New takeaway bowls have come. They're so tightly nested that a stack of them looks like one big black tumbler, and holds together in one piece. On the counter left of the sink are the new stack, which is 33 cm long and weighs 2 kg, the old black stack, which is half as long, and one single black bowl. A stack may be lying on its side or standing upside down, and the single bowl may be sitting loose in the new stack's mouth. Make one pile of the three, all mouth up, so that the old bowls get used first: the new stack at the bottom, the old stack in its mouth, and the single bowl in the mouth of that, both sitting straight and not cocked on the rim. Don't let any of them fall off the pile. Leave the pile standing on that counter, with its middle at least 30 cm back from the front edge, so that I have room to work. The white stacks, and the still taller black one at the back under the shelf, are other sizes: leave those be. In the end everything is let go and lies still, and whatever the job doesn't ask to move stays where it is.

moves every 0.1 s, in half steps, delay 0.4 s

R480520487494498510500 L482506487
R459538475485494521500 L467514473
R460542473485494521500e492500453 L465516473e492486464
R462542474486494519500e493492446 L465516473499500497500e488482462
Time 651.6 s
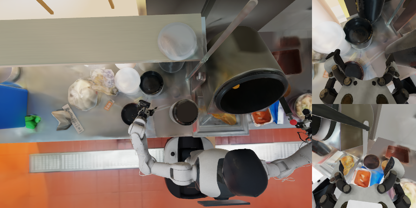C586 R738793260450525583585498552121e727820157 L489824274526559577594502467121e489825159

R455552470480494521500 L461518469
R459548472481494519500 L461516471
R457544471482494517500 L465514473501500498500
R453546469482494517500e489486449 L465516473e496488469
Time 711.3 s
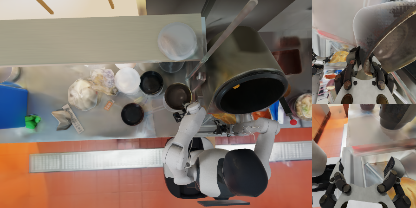C586 R613878229406533508508500600122e681779236 L554824269486597519448477582019e527722199

L504488509
L502494504
hold
hold
hold
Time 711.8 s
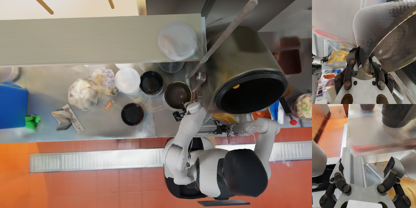C586 R613878229406533508508500600122e681779236 L554822271485597522448474581019e527721198

hold
L502504501
L502510501
L500516500
L498520499
L498520496
L496520495
L496522495
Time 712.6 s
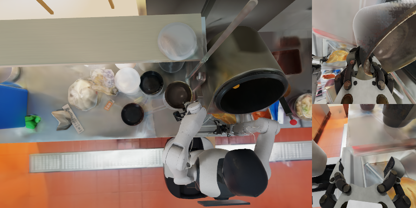C586 R613878229406533508508500600122e681779236 L555822272485596522448473581019e527721198

L495522497
L495522497
L496520495
L496518495
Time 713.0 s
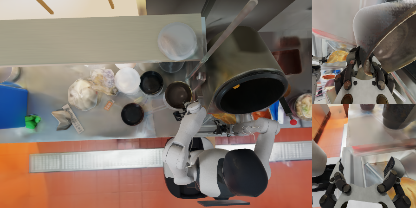C586 R613878229406533508508500600122e681779236 L555824272485596523448473581019e528722200

L496518495
L495516492
L495516492
L495516492
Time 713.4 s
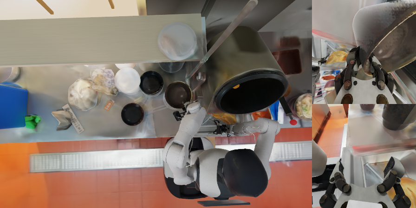C586 R613878229406533508508500600122e681779236 L555826272485596523448472581020e528723200

L495516492
L495516492
L494516491
L494516491496500500536
L494516491496500500536
L495516485496498500530
L501512487496500500510
L501508491
L500504496
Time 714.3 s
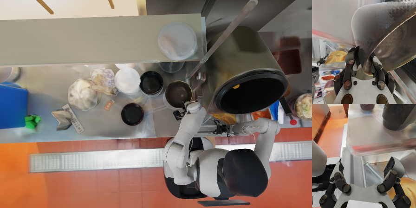C586 R613878229406533508508500600122e681779236 L555826273485596525449471581035e528723201

hold
hold
L502470497
L504438493
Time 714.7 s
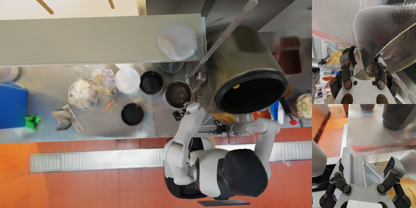C586 R613878229406533508508500600122e681779236 L554827272485596523449473581055e528723201

L507416497
L505416496
L476436492499496494500
L452452489495492492500
L437462487494490494500
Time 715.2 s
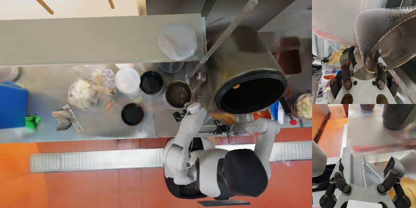C586 R613878229406533508508500600122e681779236 L554820270485597521449474582055e527721198

L462474493498494496500
L459480494498494496500
L444478489494492494500
L431474490494490491500
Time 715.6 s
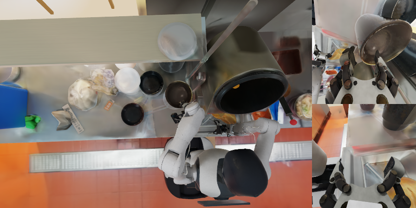C586 R613878229406533508508500600122e681779236 L548809267487598518445478581055e522719191

L454480495496494495500
L452486498498494496500e485502486
L441486496495492492500
L425486496495490492500
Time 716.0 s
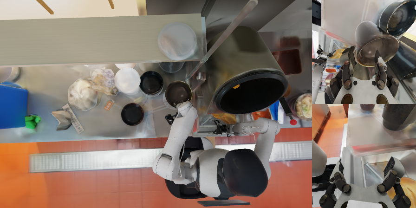C586 R613878229406533508508500600122e681779236 L538805265489599513441483579055e516720187

L449490499498494496500
L450498504499494494500
L440506510497496493500e488510504
L425512510495494492500e485514509
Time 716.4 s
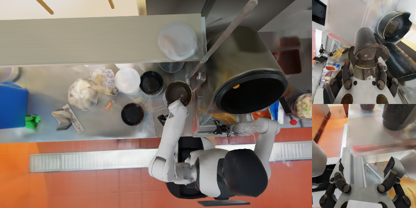C586 R613878229406533508508500600122e681779236 L527802264493599509437489577055e511721184

L451508507498494496500
L460522515500496496500
L458538526501500494500
L449548529500500493500
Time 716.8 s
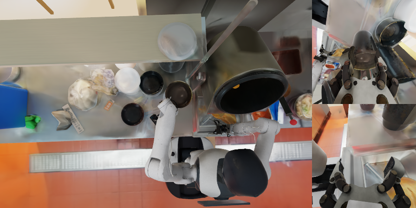C586 R613878229406533508508500600122e681779236 L515802265497600506434493575055e506724183

L467532519
L480538525502502497500
L484548537505504496500e478540529
L481562538503504495500e474548534
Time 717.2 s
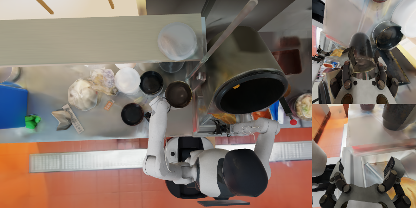C586 R613878229406533508508500600122e681779236 L506807268501600506433496574055e503728186

L491540525503504495500
L496540526502504497500
L500550538507506497500
L499564539506506499500
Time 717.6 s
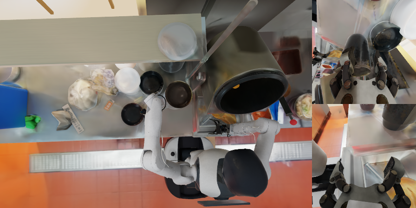C586 R613878229406533508508500600122e681779236 L501816274504600508435497576055e499734192

L500542526
L502542527504506498500
L508550540507508497500
L507560537506508499500
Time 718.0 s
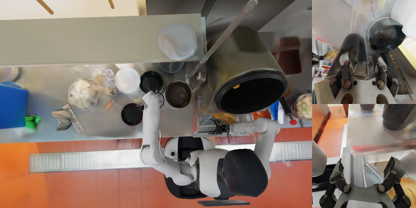C586 R613878229406533508508500600122e681779236 L500826281506599511437496578055e498740197

L508542526503506499500
L508534521503504499500
L509530524504506500500
L508530521502506501500e525506527
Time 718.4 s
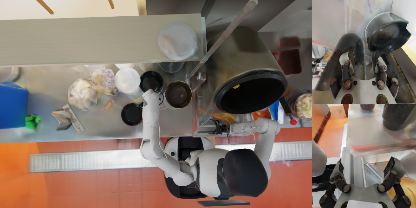C586 R613878229406533508508500600122e681779236 L500836287509599514440494580055e498746203

L507524519503504499500e528500527
L502520513
L497516508
L501512510502502501500
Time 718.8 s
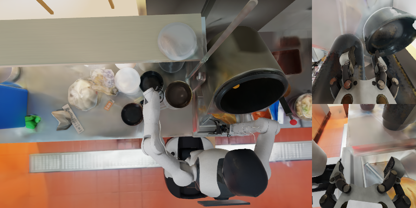C586 R613878229406533508508500600122e681779236 L502843292510598516443492582055e499751208

L503510511e521498515
L505510510502504501500e526494519
L500510507
L499508506
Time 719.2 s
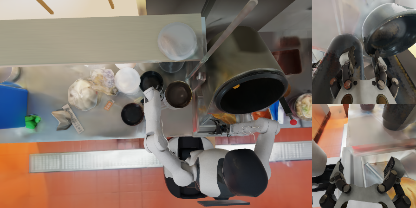C586 R613878229406533508508500600122e681779236 L502847294510598517444492583055e503752211

L501506503
Le511496505
L502498504e511494505
L501496503
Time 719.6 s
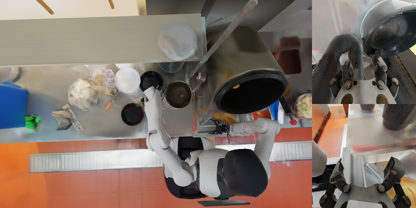C586 R613878229406533508508500600122e681779236 L503849296510598518445491583055e506752214

L501496503
L501496503
hold
hold
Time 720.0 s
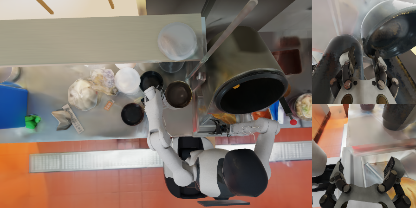C586 R613878229406533508508500600122e681779236 L503850296510598517446491583055e507752215

hold
L504524512503502499500
L503544521506502499500
L503542511
L501536506e530512523
L503534507e538510526
L494536499
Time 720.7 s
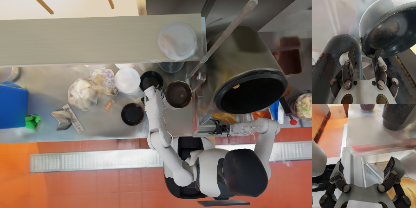C586 R613878229406533508508500600122e681779236 L503852298510598519446489584055e508753216

L494522499
L500518500
L502518501e526506516
L501520498e532506517
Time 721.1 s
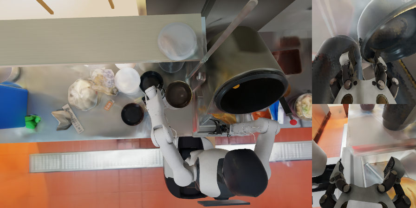C586 R613878229406533508508500600122e681779236 L504859300511597520447489584055e512757220

L492518497
L494518499
L500518500
L503516499e521510511
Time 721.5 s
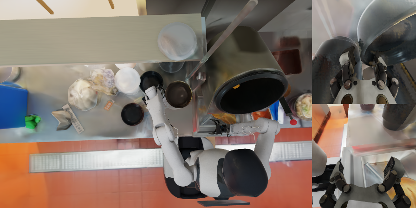C586 R613878229406533508508500600122e681779236 L504862300512597520446489584055e515759222

L503510499e521504511
L495506497
L495504497
hold
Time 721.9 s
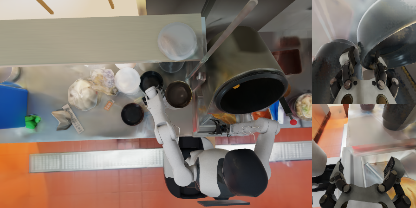C586 R613878229406533508508500600122e681779236 L504865300511597520446489584055e517760224

hold
hold
L498502499500500500460
L500502500500500500460
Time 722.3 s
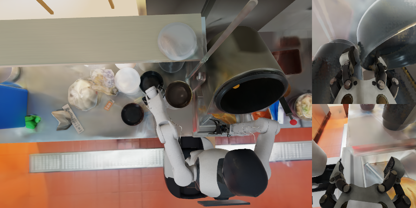C586 R613878229406533508508500600122e681779236 L504866300511597520447489584055e520761225

L498500499500500500460
L498500499500500500476
L499500502500500500490
L499498502502500501492
L499498502502498501492
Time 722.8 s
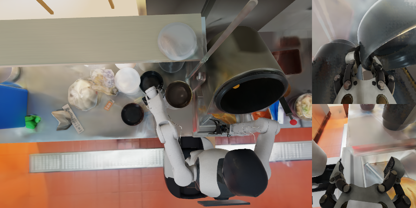C586 R613878229406533508508500600122e681779236 L504866300511597520447489584017e520761225

L499498502500500500492
L499478502
L497456501
L491420488502498501492
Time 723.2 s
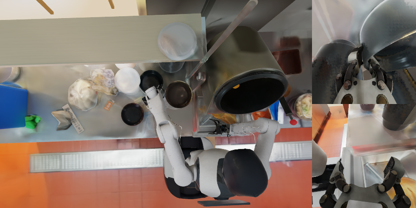C586 R613878229406533508508500600122e681779236 L504866300511597520446489584009e520761225

L484394476504496500492
L480384464504496500492e508402453
L476382459504496500492e509406447
L478382456502496501492
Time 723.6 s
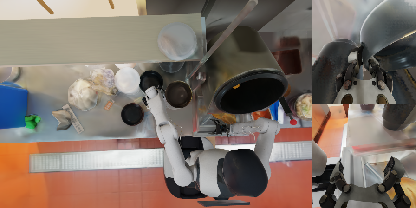C586 R613878229406533508508500600122e681779236 L504862298511598518447491584009e520757223

L479382459504494500492
L483382459504494500492
L490382456
L495380459504496500492
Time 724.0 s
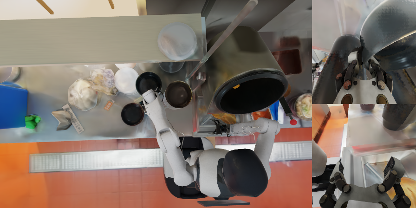C586 R613878229406533508508500600122e681779236 L500842289510598518445490583009e520740214

L495380462504494500492e442460396
L503380462504494500492e410480383
L521374462506494494492e416492389
L540368470509496494492
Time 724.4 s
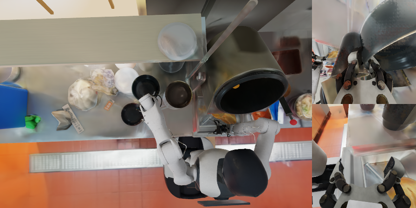C586 R613878229406533508508500600122e681779236 L497820279510598518442491581009e519727201

L541374471509496496492
L550388472504494500492
L562392475503494502492e529474457
L568422486505494503492e517484466
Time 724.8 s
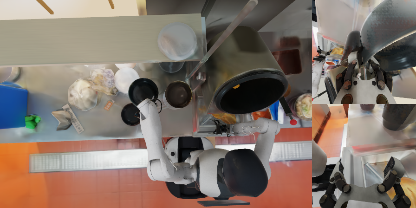C586 R613878229406533508508500600122e681779236 L496799270508598518437491577009e510721183

L572448498508496503492
L577462498507496504492
L548470499504498505492
L550484503506498506492e509494489
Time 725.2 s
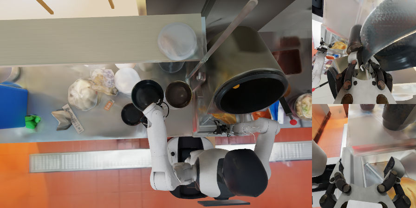C586 R613878229406533508508500600122e681779236 L506779264506598520432489573009e514716173

L561494507508496510492e515492491
L585492508509500508492
L557492507507500507492
L551500508507500507492
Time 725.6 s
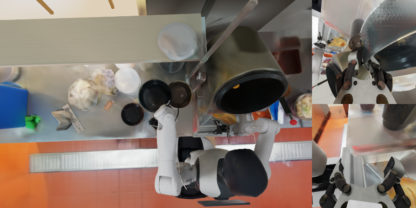C586 R613878229406533508508500600122e681779236 L518773264503597523430485569009e519713169

L561506512508496510492
L577506512510498511492
L553504509506500509492
L550506510505498508492
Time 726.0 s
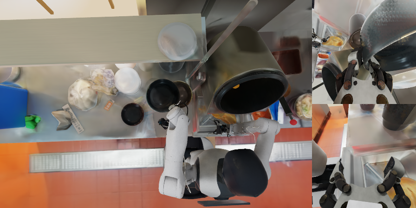C586 R613878229406533508508500600122e681779236 L529773265497596528428479566009e524712169

L560510516507496507492
L572514516507500507492
L550510510504500505492
L540508511502498504492
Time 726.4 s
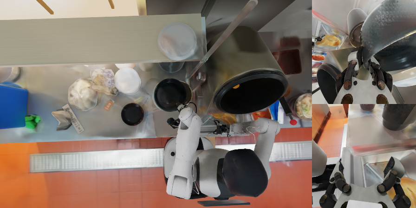C586 R613878229406533508508500600122e681779236 L540775268491594532428471563009e532710169

L538506511
L538502511503500502492
L530500512
L524500510503498502492
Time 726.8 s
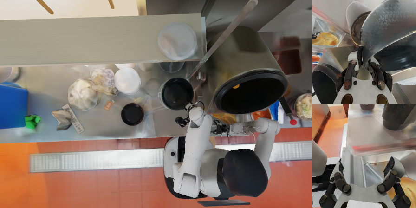C586 R613878229406533508508500600122e681779236 L551778270487593535427467560009e540709172

L521498508
L519496507
L516496508
L515498507
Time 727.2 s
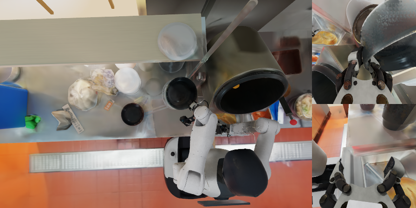C586 R613878229406533508508500600122e681779236 L557780272485592536427466559009e545709174

L516498505504500500492
L513496506
L508494503
L503494502
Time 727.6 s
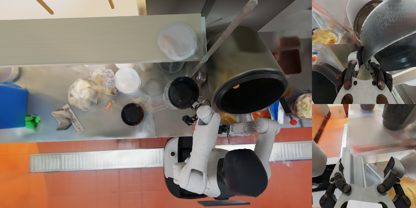C586 R613878229406533508508500600122e681779236 L561781273484592536427465558009e547710175

L503494502
L503494502
L502494501
L502494501
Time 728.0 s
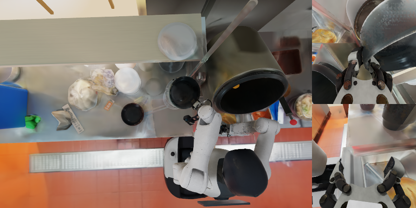C586 R613878229406533508508500600122e681779236 L562781274484592537427464558009e548710176

L502494501
L502496501
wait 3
L498518499
L499536497498500499492
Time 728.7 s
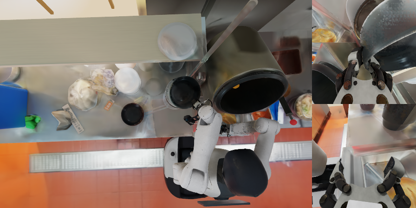C586 R613878229406533508508500600122e681779236 L563780274484591537427464558009e548710176

L500548493497500498492
L500548493497500498492
L506532487
L514518481
L520506482498500496492
L519504484494502494492
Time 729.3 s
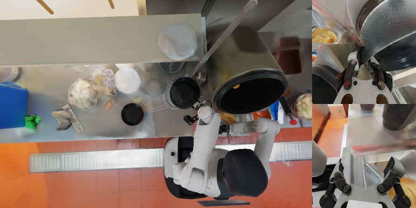C586 R613878229406533508508500600122e681779236 L563786274486592538426465558009e548710176

L504504493489502488492
L495502504486500482492
L485502512483498478492
L483502513482500480492
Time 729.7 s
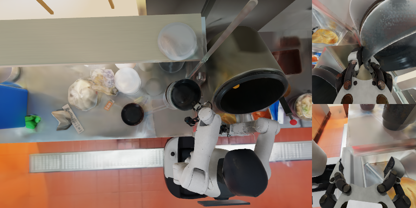C586 R613878229406533508508500600122e681779236 L566789271486592537426466558009e548710176

L491504506490500486492
L492504505490500489493
L495504504489502488493
L491504506489500488493
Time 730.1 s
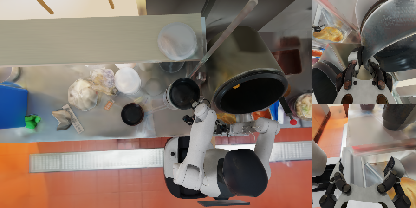C586 R613878229406533508508500600122e681779236 L564788272497596528423480561008e543711180

L495504504492500490493
L495506504494500494493
L492508505494500494493
L492508505494500494493
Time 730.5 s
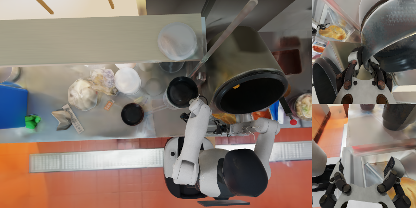C586 R613878229406533508508500600122e681779236 L562787274504597522422489562008e538712184

L493506503
L499504502
hold
hold
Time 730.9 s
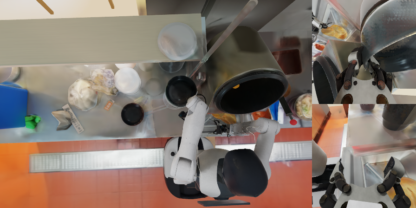C586 R613878229406533508508500600122e681779236 L560788275507598519422494562008e536714187

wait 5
L500506500
L500512500
L498516499
L499518497
L501518498
L500500500
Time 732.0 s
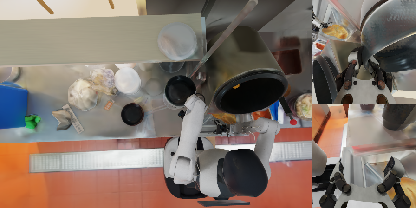C586 R613878229406533508508500600122e681779236 L560789276509598518421496562008e535714188

L500500500500500500493
hold
hold
hold
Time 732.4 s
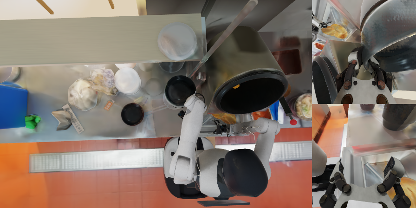C586 R613878229406533508508500600122e681779236 L560790276509598518422496562008e535714188

hold
L500502500500500500540
L500502500500500500540
L499504497500500500540
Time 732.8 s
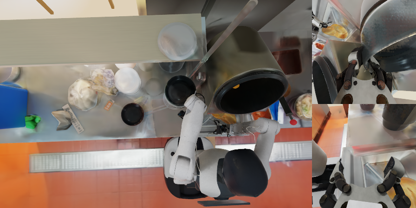C586 R613878229406533508508500600122e681779236 L560790276509598518422496562008e535714189

L499504497500500500520
L499504497497500501507
hold
hold
hold
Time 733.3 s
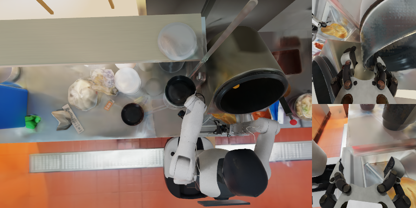C586 R613878229406533508508500600122e681779236 L560789277509598519422495562051e535714188

L500470496
L497440493
L495422492
L494424487
